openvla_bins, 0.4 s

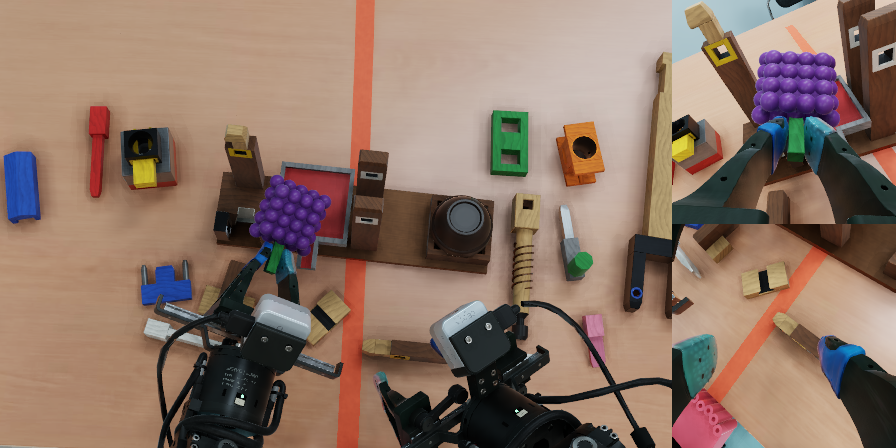R 67 123 825, -56 -31 77, 80 -45 41, 58. L -54 30 833, 23 -86 45, 89 37 25, 9. Camera 914, 0 -29 -96

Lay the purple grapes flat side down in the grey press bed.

132 135 132 141 131 123 162 137 119 140 85 146 92 0
